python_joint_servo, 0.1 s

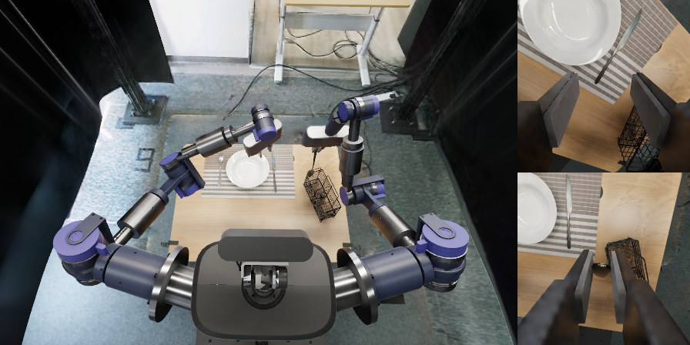R joints 148 -90 -87 -96 3 143 11, 486 -212 318, 17 9 -98, 10 -99 -8, 14. L joints 18 99 -35 -65 -50 107 -110, 509 -12 258, 11 -7 -99, 56 -82 12, 40. Camera -130 15 1315, 46 0 -89, 1 -100 1
right.servo_j([2.588, -1.572, -1.517, -1.682, 0.061, 2.492, 0.199])
right.gripper.move(0.014)
left.servo_j([0.309, 1.731, -0.614, -1.129, -0.870, 1.860, -1.913])
left.gripper.move(0.040)

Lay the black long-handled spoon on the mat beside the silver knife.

right.servo_j([2.596, -1.611, -1.490, -1.655, 0.009, 2.489, 0.314])
right.gripper.move(0.010)
left.servo_j([0.305, 1.737, -0.637, -1.107, -0.879, 1.861, -1.959])
